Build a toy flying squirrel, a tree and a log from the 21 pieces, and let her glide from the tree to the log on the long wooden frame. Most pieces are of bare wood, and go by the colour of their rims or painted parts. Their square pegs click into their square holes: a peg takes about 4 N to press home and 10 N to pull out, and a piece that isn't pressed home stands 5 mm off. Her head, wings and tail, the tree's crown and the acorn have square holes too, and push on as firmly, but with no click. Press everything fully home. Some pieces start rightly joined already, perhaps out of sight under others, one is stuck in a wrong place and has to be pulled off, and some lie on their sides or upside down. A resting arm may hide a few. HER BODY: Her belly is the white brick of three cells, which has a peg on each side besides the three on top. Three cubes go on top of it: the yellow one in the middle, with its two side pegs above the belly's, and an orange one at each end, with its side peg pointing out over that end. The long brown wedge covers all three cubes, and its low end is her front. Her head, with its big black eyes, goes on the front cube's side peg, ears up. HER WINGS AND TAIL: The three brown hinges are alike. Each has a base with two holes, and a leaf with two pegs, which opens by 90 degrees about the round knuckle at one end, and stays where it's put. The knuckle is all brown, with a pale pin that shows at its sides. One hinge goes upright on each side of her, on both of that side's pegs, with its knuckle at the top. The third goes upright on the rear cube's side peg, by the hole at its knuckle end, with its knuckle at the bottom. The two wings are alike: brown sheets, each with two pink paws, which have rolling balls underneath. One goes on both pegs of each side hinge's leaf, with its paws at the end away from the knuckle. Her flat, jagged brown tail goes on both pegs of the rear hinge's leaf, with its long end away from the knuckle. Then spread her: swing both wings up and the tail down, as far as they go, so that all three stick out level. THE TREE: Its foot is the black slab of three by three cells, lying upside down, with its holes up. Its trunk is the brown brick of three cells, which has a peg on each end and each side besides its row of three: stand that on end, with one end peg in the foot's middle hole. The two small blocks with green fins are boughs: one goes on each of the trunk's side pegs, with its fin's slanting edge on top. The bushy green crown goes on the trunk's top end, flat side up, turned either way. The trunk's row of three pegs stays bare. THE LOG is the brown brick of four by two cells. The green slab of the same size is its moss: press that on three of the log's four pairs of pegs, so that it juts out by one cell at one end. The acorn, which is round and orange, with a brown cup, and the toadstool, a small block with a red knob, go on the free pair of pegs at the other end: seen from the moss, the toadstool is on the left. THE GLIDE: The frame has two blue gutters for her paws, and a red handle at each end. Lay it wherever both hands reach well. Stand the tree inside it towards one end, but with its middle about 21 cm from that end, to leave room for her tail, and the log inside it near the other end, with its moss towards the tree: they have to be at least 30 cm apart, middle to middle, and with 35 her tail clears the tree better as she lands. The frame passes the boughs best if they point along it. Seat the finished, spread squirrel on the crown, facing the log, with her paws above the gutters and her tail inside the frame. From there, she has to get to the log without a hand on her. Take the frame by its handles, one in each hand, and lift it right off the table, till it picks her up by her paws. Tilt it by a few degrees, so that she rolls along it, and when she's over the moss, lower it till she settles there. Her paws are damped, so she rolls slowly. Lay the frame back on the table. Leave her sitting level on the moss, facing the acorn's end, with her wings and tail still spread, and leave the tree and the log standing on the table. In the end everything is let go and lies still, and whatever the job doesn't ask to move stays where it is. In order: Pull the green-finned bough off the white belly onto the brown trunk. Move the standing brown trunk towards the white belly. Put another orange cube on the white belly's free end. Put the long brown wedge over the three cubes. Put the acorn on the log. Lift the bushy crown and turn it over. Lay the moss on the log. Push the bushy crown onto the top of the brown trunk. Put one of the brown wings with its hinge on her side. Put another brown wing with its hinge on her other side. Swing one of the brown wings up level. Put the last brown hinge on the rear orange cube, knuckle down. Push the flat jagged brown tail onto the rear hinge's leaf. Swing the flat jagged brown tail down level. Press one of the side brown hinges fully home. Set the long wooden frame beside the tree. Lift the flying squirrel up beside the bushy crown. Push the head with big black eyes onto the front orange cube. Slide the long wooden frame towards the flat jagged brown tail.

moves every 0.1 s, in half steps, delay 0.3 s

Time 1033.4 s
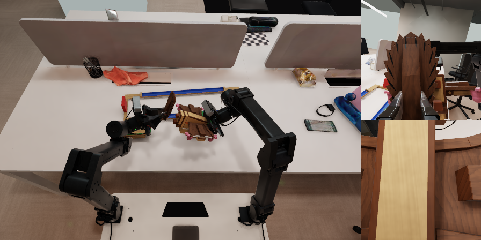C558 R517677348412538471479524595031 L487654354592472528521476405022

L510498486501500502490
L508498487
L509500489
L509500489
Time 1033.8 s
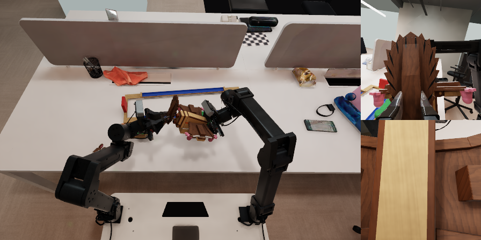C558 R517677348412538471479524595031 L490653350592472527521477405022

L506500492
L505500496
L506502500
L504502501
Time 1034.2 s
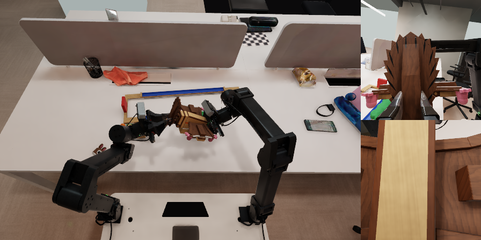C558 R517677348412538471479524595031 L492653347592473527521477405022

hold
hold
hold
L501502504499502503490
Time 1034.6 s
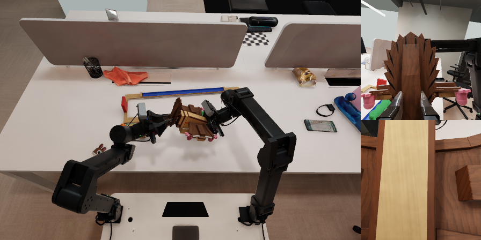C558 R517677348412538471479524595031 L492653347592473527521477405022

L501502504
L503502501
L504502501
L506502500
L508502499
L504502499
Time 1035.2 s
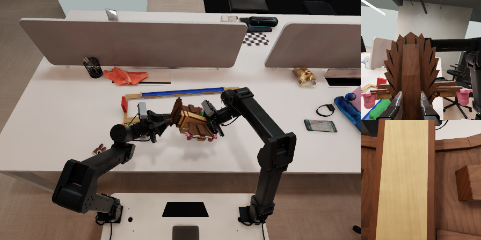C558 R517677348412538471479524595031 L493654348593474527521477405022

L500502500
L499502504
L500500506
L502498506
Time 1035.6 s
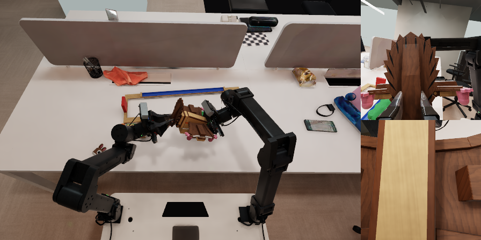C558 R517677348412538471479524595031 L494654348593474526520477405022

L503494503
L503494501
L503496497
L502500495
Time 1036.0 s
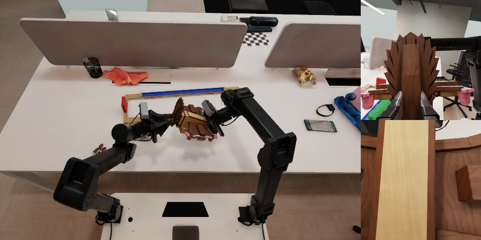C558 R518677348412538471479524595031 L494654348593474526520477405022

L502504493
L503506497
L501504502
R500498500501500502490 L506510500497502503490
